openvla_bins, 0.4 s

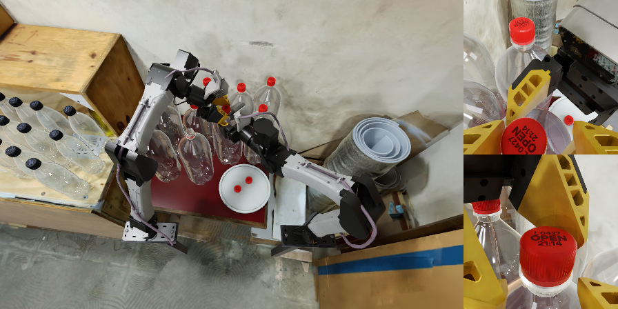R -15 -130 764, -64 -62 45, 76 -60 26, 49. L -19 -148 730, 85 32 41, -6 85 -53, 49. Camera 913, 1 -49 -87

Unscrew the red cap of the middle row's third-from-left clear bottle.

128 128 128 128 128 128 129 128 128 128 127 131 133 130
